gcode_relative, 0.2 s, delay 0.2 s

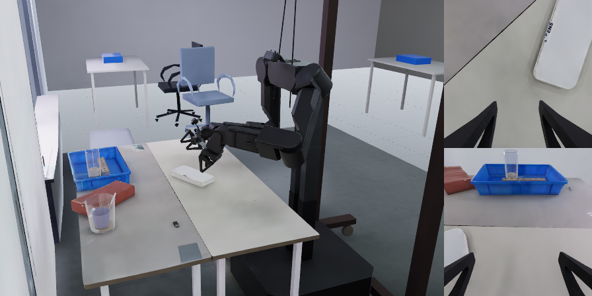R 444 -227 96, 93 1 -36, 2 -100 2, 99. L 455 132 114, 31 -28 -91, -67 -75 1, 49. Camera 936 1691 797, -32 -88 -34, -94 34 0

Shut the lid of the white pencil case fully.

M2
